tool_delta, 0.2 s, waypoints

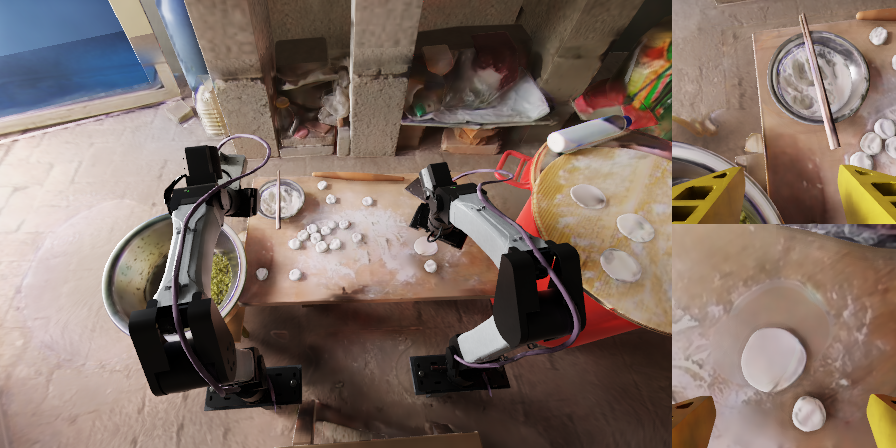R 251 751 463, 20 93 31, 87 -2 -50, 77. L -229 648 490, 5 78 63, 100 0 -8, 49. Camera 852, -1 84 54, 100 1 0

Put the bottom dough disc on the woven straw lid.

R495486534501507503499 L500500500500500500501
